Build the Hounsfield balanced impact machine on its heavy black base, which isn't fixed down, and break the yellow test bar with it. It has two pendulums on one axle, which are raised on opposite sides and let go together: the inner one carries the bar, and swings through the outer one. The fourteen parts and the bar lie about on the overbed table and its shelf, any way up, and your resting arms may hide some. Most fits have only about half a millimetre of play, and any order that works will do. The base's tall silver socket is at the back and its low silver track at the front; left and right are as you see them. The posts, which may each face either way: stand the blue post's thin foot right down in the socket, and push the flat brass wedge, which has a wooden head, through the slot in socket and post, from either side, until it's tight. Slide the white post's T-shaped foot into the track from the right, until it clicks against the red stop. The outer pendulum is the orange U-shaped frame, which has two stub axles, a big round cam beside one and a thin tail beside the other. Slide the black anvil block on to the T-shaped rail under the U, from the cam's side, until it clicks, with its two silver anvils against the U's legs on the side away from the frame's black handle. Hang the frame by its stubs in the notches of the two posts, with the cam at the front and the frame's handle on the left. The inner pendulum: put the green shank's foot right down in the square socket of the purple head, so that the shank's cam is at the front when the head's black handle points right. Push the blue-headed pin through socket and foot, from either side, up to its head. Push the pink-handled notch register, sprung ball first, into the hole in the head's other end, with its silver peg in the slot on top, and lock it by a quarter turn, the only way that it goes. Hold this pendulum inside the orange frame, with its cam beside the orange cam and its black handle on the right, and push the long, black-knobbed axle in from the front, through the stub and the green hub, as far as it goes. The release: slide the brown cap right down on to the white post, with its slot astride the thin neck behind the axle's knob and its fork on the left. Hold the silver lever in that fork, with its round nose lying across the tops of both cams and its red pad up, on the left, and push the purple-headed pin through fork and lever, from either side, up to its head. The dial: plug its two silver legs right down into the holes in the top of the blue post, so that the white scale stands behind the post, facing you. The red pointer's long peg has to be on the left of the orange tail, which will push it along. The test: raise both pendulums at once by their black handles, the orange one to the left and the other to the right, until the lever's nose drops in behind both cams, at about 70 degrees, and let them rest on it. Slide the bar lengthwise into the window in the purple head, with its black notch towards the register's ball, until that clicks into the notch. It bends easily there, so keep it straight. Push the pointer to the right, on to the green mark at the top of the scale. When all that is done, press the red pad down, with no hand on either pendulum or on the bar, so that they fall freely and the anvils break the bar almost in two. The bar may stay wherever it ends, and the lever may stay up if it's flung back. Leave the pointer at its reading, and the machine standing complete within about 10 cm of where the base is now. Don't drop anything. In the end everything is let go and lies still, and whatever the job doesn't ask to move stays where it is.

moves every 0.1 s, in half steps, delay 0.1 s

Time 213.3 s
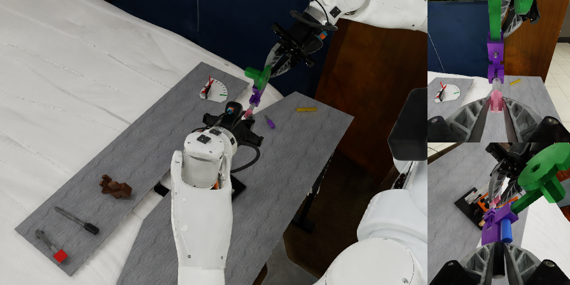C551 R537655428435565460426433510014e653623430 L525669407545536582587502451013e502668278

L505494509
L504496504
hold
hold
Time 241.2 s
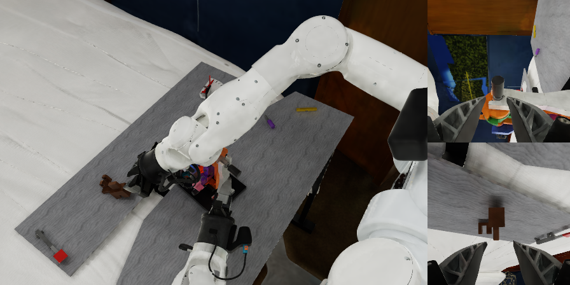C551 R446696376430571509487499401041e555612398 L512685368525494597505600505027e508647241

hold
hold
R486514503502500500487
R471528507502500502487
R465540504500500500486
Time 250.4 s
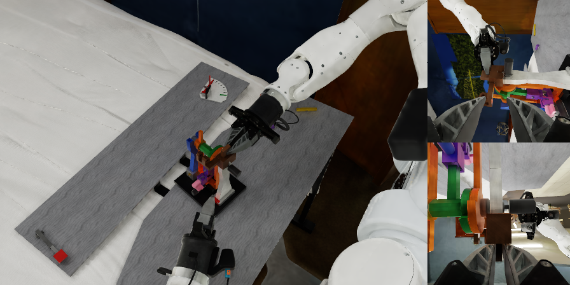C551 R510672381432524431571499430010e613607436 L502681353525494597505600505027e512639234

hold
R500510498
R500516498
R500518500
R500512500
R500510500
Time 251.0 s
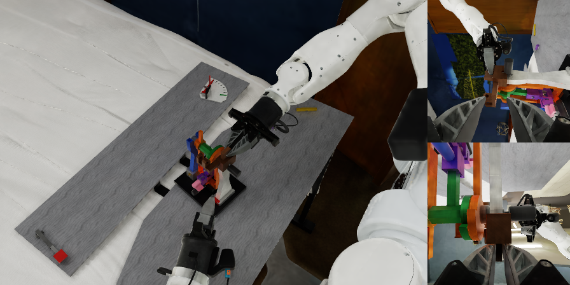C551 R510674380432524430571499430010e611608436 L502681353525494597505600505027e512639234

R500512500
R500514500
R500514498
R500510498
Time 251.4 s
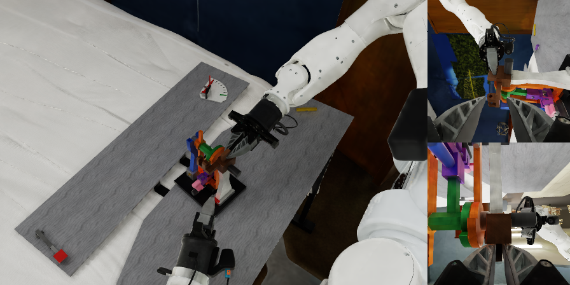C551 R510676380432523431571499430010e610609436 L502681353525494597505600505027e512639234

R500504500
R500504500
R500504500
R500504500
R500504500
R500504500
R502504500
R502504500
R502504500
R502504500
R502504500
R502504500
R502504500502500498514
R502504500502500498505
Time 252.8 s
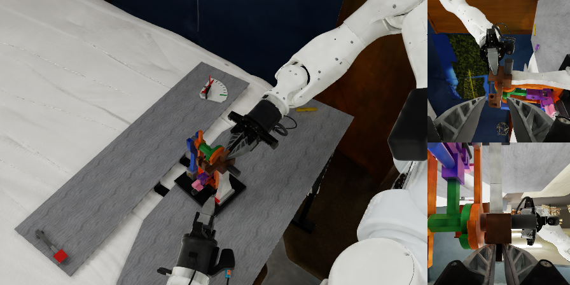C551 R510677380432524431571499430011e610609436 L502681353525494597505600505027e512639234

hold
hold
hold
hold
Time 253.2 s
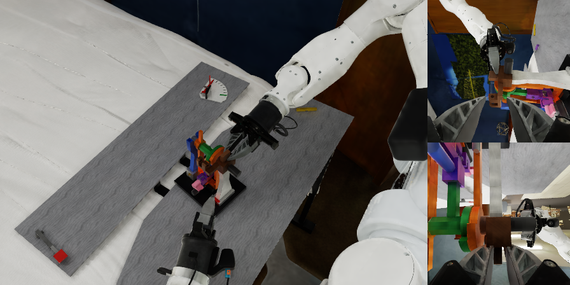C551 R510677380432524431571499430015e611609436 L502681353525494597505600505027e512638234

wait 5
R516494516 L490492503486506515500
R533488534 L481486504473512529500
R537496552497514492500 L458484502466512541500
R538504558496526483500 L448496499461512544500
R536514558493536475500 L425514490459510546509
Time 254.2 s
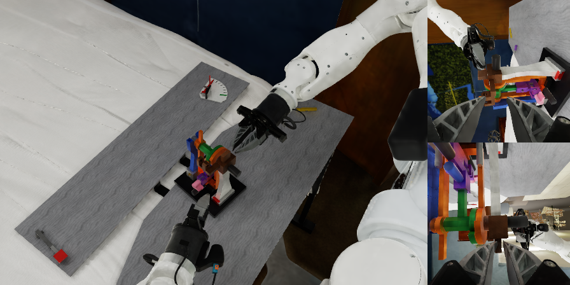C551 R518678388429529436566494425015e622608436 L496682353531526591480596480027e512635233

R530518559493542471500 L409530485459506546509
R530522557491546469500 L394536479459502546519
R528522557491548467500 L388536476461502544515
R528522555491548467500 L378526471463498542514
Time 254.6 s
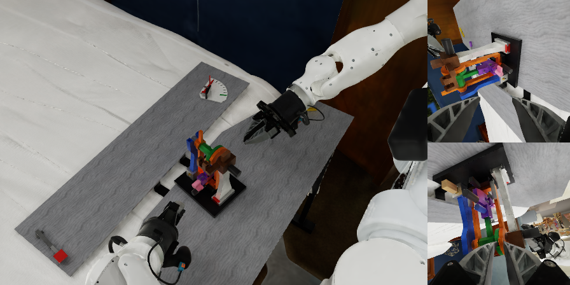C551 R524684399422543456539479410015e636609434 L479690349522557579453577457045e509635236

R528518555491548469500 L375520469464496540507
R527520553491548469518 L373514465466494539500
R525518553491546469518 L375512465470492537500
R529522551491544467523 L375516463470492535500
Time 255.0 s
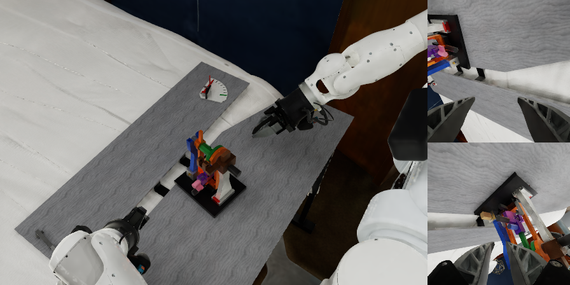C551 R530691411424562480498468405027e647611431 L453695342500580561436547439055e504636243

R531526553492544465514 L377520461470490533500
R531530551494544463508 L382524460473488531500
R533534552494546463500 L382530456473488531500
R535538548492544463500 L403526462477490526500
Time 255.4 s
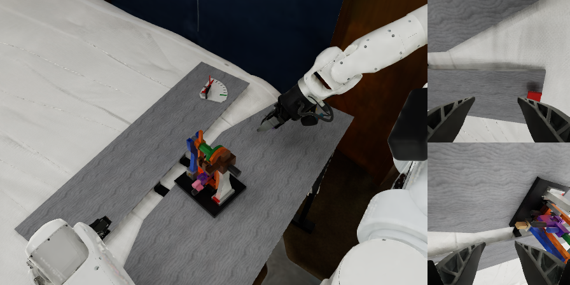C551 R537696423439579500458468415045e645608431 L428699333475587542433516427055e499637250

R535536550492544463500 L425520470482492520500
R533536552492544461500 L459510484491496511500
R533536552494544461500 L490504495e496482504
R533536554494544461500 Le498478500
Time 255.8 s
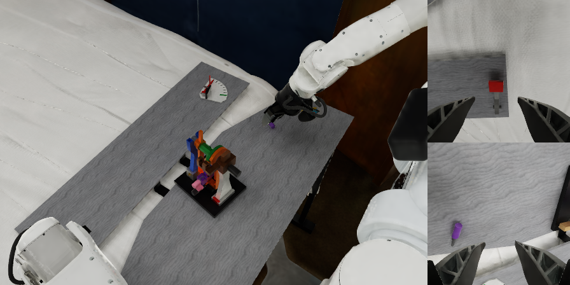C551 R544703433465593511425479437045e633601432 L415703329463587532436501424055e497638255

R533538552492544463500 L499500494
R526532545495536469500 L498500496
R521526534496528476500
R510514517497516486500
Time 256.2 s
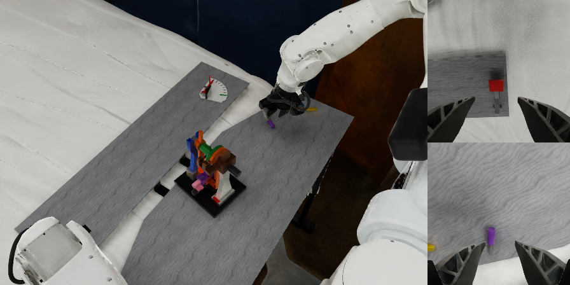C551 R551710444494599513406499465045e619598433 L415702329463587532435500424055e496636255

R502506504498504496500
hold
hold
hold
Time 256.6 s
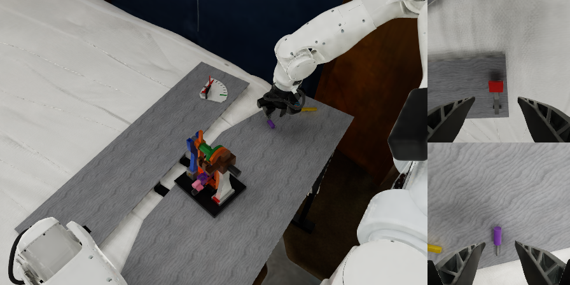C551 R551710445496599512406500466045e616598433 L415703329463587531436500424055e496636255

hold
L493520507500500500487
L488542515500500500487
L488556519498500498485
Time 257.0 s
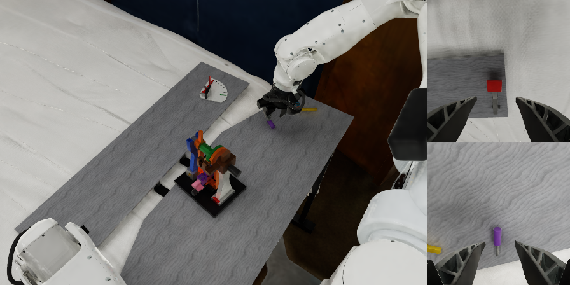C551 R551711444496599512406500466045e616598433 L413706330462587532436500423043e496637258

L486556519498500498492
L486542515
L493534509
L495518506e495494512
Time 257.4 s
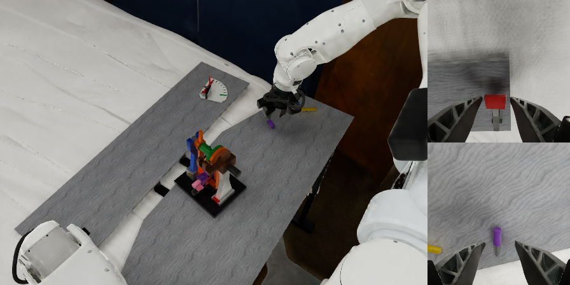C551 R551711444496599512406500466045e616598433 L411714332463587531436501423036e494639263

L502508504e498492504
hold
hold
hold
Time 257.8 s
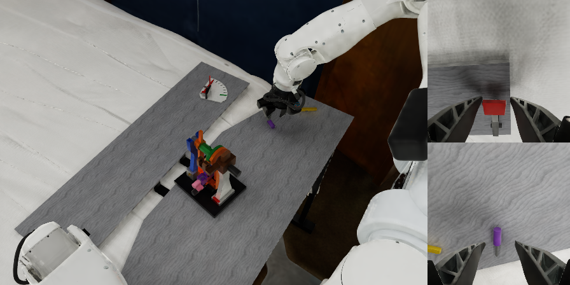C551 R551711444496599512406500466045e616598433 L411715333463588531436500423036e493639264

hold
L502500502500502500463
L502500502500502500463
L500500502500500500476
L500500500500500500476
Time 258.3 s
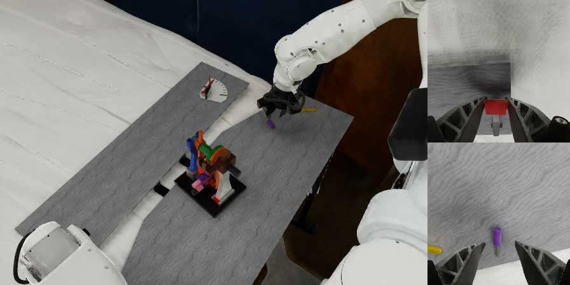C551 R551711444496599512406500466045e616598433 L411715333463588531436500423024e493639264

L500500500500500500476
hold
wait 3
R500522504500502500488
R499544506500504500488
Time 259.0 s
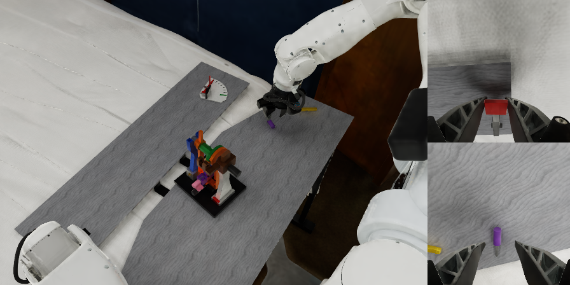C551 R551712445495599512406499467041e615599433 L411715333463588531436500423024e493639264

R501556506500504500486
R502556504500502500492
R502546502500502498495
R502534500
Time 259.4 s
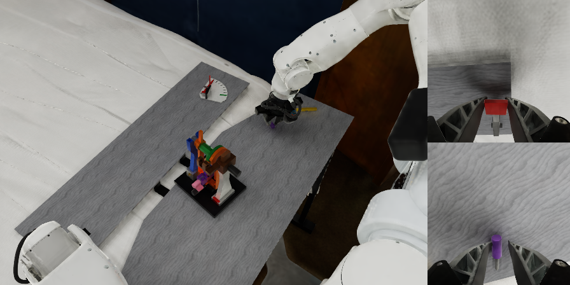C551 R551722446495599512405499469027e611603435 L411715333463588531436500423024e493639264

R500516500
R500504500
hold
hold
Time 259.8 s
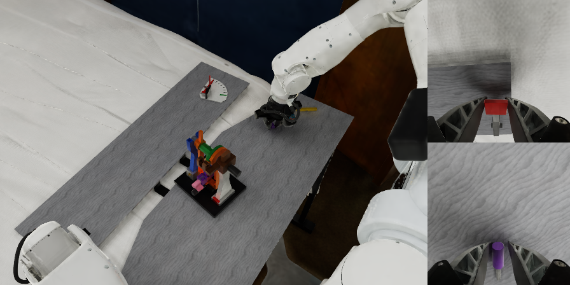C551 R551724446496599512405500469026e609605435 L411715333463588531436500423024e493639264

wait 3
R500500500500500500474
R500500500500500500474
R500500500500500500487
R500500500500500500488
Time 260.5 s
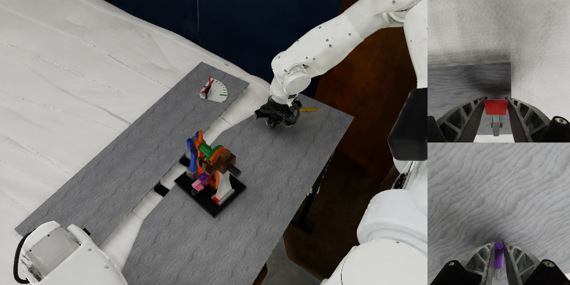C551 R551724446496599512405500469013e610604435 L411715333463588531436500423024e493638264

R500500500500500500488
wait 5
R500482498 L502482502
R503462494 L504464502502502500490
R508444463500496500490 L528446519506520503490
R513438433500492500490 L555442530506534503490
R516436407500488502490 L580444538506546501490
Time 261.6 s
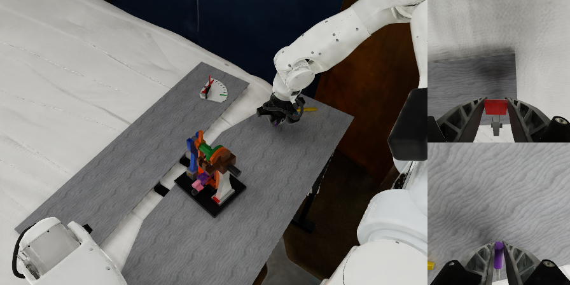C551 R553715439497599512406501466013e614599433 L417707336467587537426501432024e495635260

R517434397500486502490 L590444543508554501490
R511436389500484500490 L594442546508558501490
R502436388502484502490 L596442546508558501490e506464484
R485440388504480502490 L598442546508558501490
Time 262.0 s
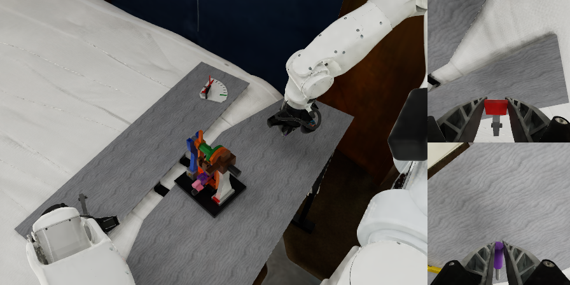C551 R555703417495599512409501458013e616592430 L437696345486584552405505468024e496629254

R473444389506478503490 L596444542508558501490
R463446390506476505490 L596444544508558501490
R459450387506474505490 L596446546508556501490
R457452387505476507490 L599444550508558501490
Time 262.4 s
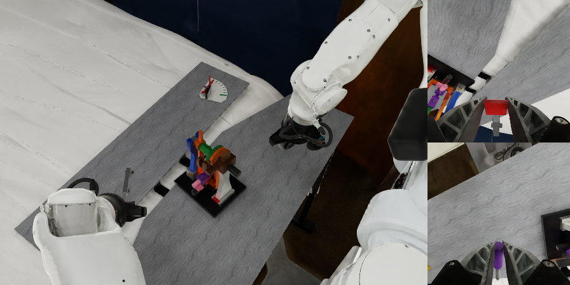C551 R548691395490598514416500446013e607584424 L457685354510581558401505510024e496624255

R457452387505476507490 L600444548508560501490
R451454392503478508490 L598444546508558503490
R442458398503480508490 L598446546508558503490
R425468410501484508490 L586458543508552501490
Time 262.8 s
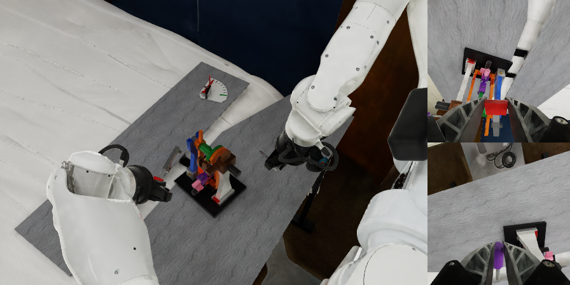C551 R538682373482597515425496434013e593579414 L478674363534578553414503551024e494621262

R410478418499486508490 L573472538506544501490
R406488440497490506490 L546492523504528500490
R408494460498492504490 L529502515504516500490
R427498484 L512506505502506500490
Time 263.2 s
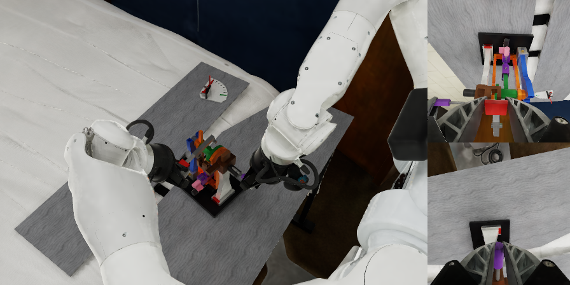C551 R519678361476596512430492429013e581579406 L488671368544576547427501568024e492619268

R448500497498498502490 L506502503
R476502502
R494502501
hold
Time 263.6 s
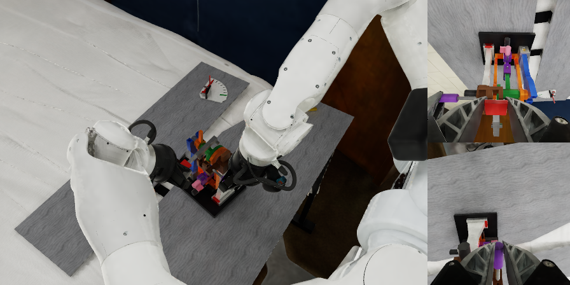C551 R513678360475596511431490429013e577580404 L488671368545576546427501569024e492619268

hold
L504506502
L506512503500500498490
L506514501
L504512500498500496490
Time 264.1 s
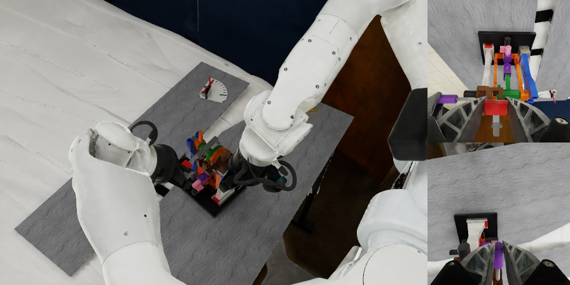C551 R513678360476596511431490429013e577580404 L489673369545576547427501569024e492620269

L504508498
L502504498
hold
hold
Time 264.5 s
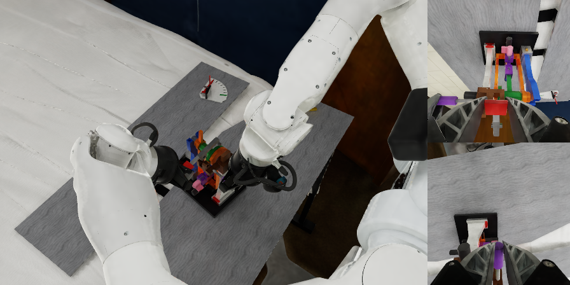C551 R513678360476596511431491428013e577580404 L490674369546576546428502569024e492620269

hold
L498508498
L498512498
L498510498
L498510500
L498512500
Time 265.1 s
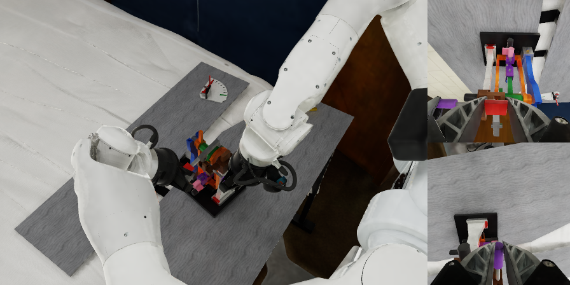C551 R513678360476596511431491428013e577580404 L490675369546576546428502569024e492621269

L498510498
L498504500
hold
hold
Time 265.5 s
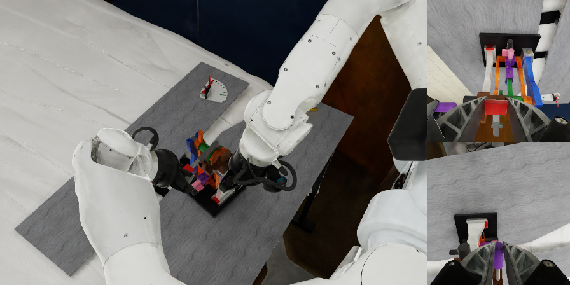C551 R513678360476596511431491428013e577580404 L490677369546576546428502569024e492621269

L498506500
L498512500
L500516500
L500512500
L500506498
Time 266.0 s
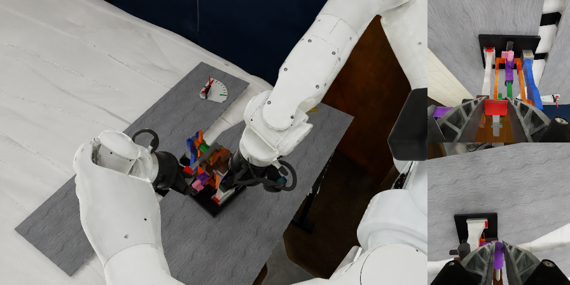C551 R513678360476596511431491428013e577580404 L490679369546576546427502569024e492622269

hold
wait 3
R493500507
R489500511
R487498513
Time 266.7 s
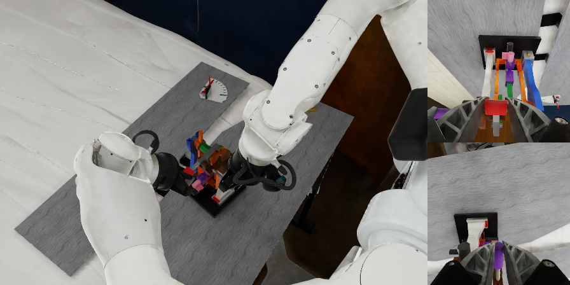C551 R512678361476596511431491428013e577581404 L490679368546576546428502569024e492622269

R489500509
R493500505
R493500505
R491500509
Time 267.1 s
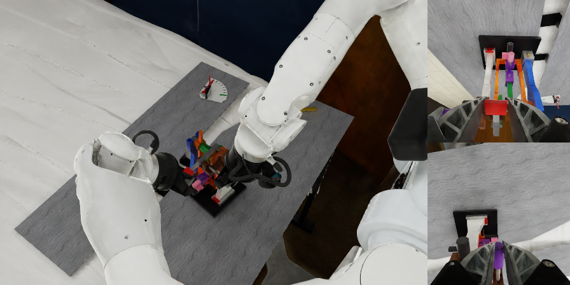C551 R510678363476596511431490428013e576581404 L490679368546576546428502569024e492622269

R489500511
R493500507
hold
hold
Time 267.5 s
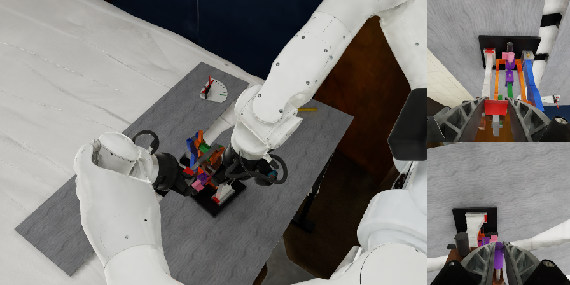C551 R509678364476596511431491428013e576581405 L490679368546576546428502569024e492622269

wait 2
R491498507
R484500514
R489500511
R491500509
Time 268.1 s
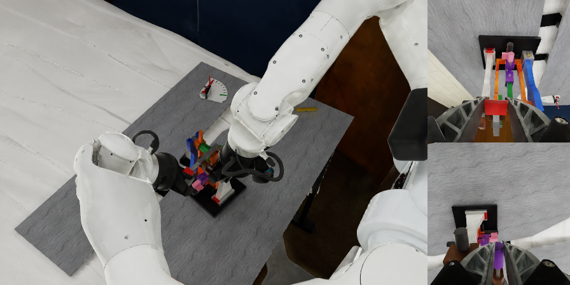C551 R507678366476596511431491428013e576582405 L490679368546576546428502569024e492622269

R489500511
R487500513
R491498507
R493498505
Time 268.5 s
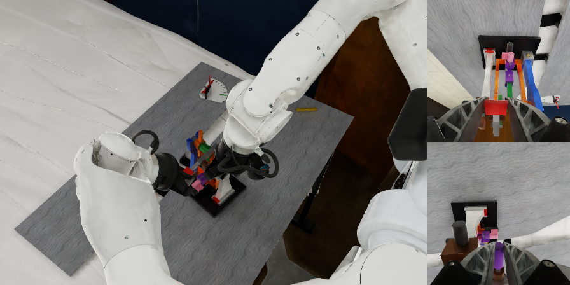C551 R505678368476596511431491428013e576583405 L490679368546576546427502569024e492622269

R491500507
R489500509
R489500509
R493498505
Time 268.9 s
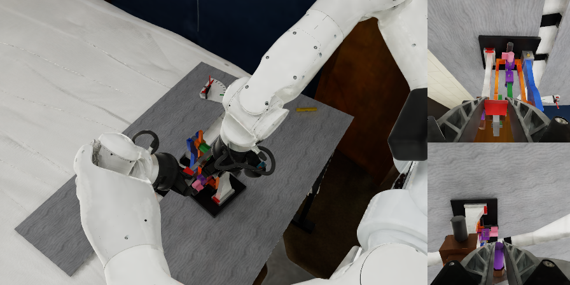C551 R504678369476596511431491428013e576583406 L490679368546576546427502569024e492622269

R496498504
R496498504
R496498504
R498498504
R498498502
R498498502
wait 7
R498498502500500500514
R498498502500500500512
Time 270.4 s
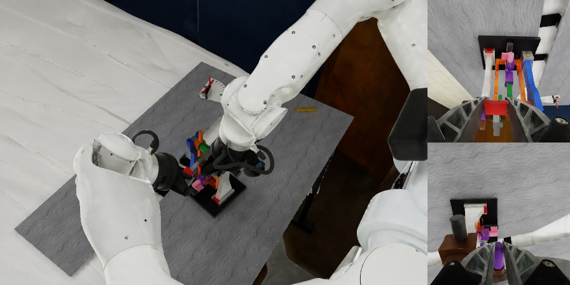C551 R503678369476597511431491428014e575583406 L490679368546576546427502569024e492622269

R498500502500500500509
R504502496
R504502496
R504502496
R502502496
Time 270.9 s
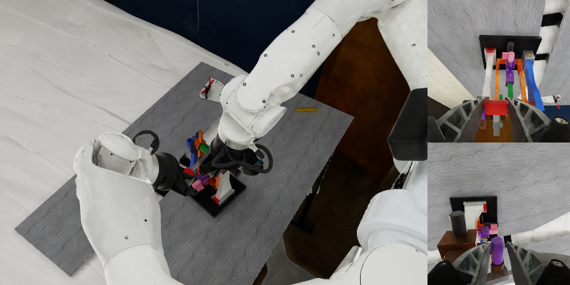C551 R503678370476596511431491428024e576583406 L490679368547576546428502569024e492622269

hold
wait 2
L498500502502500498514
L500500502502500498511
L500500500500500500509
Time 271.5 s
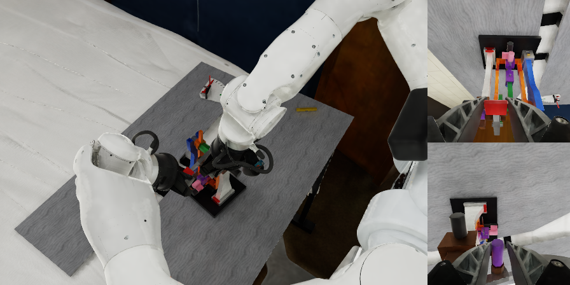C551 R503678370476596511431491428024e575583406 L490679369547575546428502569029e492622269

hold
hold
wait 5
R506476499 L493490493
R513452495 L487480489
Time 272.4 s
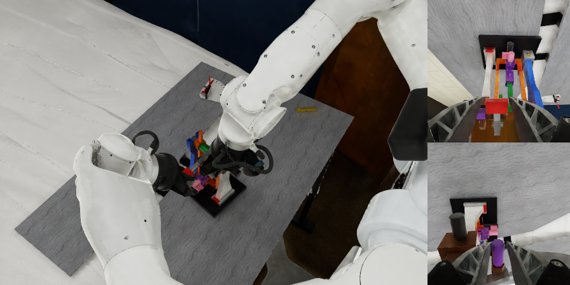C551 R504678369476597511431491428024e576583406 L490679368547575546428502569033e492622269

R517446528500504502500 L480470484
R522458561502508502500 L478468482
R528474597502516502500 L480474484
R531486614504518502500 L483480488
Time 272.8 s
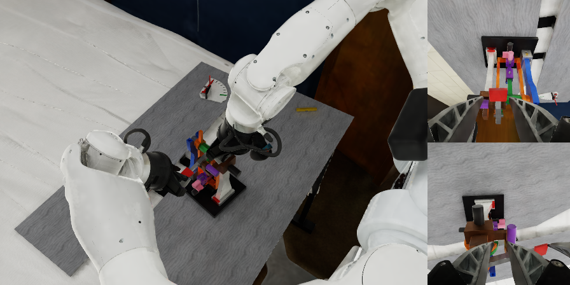C551 R508670376477597512429492431024e584580410 L487674365547575546428502569033e492620267

R531494628504520500500 L491490493
R531498630504520500500 L496496498
R525506631504524502500 Le502486500
R521512629504526502500 Le502484500
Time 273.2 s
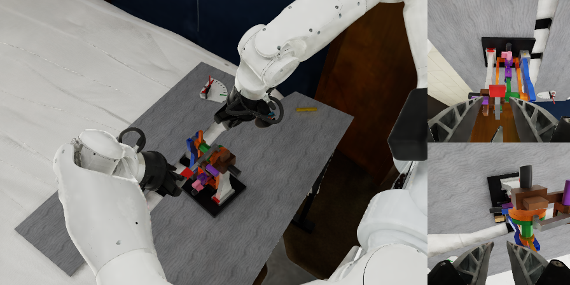C551 R514669401479596518420494440024e595581418 L485671364547575547428502569033e492620267

R511522628506530503506
R503530629506532503506
R497538626506534503510
R495542628508536505508
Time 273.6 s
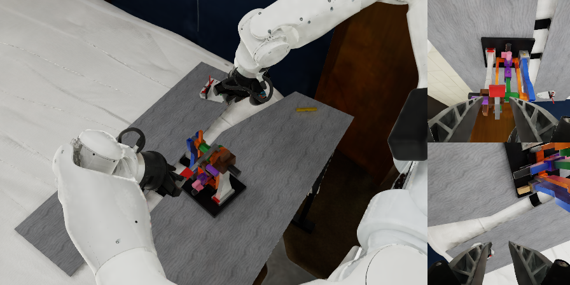C551 R515674430482595527408494461032e599587424 L485672364547575547428502569033e493618267

R495546624508536505507
R495546624508536505500
R486552615512538505500 Le502486502
R477558606513540507500 Le502484502
